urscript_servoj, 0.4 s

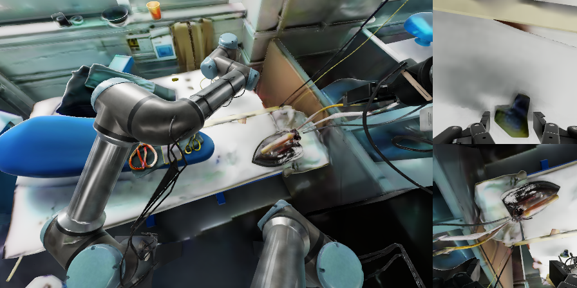R joints 45 -126 111 -95 -71 -42, 373 -372 402, 45 0 -89, 0 100 0, 87. L joints 56 -34 51 -107 -90 -57, 759 -54 17, 0 0 -100, -39 92 0, 59. Camera 73 -1 751, 47 0 -88, -1 -100 -1
servoj([0.7793, -2.1955, 1.9459, -1.6629, -1.2452, -0.7304]) # right
rq_move(1) # right
servoj([0.9721, -0.5851, 0.8845, -1.8692, -1.5707, -0.9940]) # left
rq_move(84) # left

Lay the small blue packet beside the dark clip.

rq_move(0) # right
servoj([0.9731, -0.5837, 0.8868, -1.8726, -1.5708, -0.9961]) # left
rq_move(95) # left
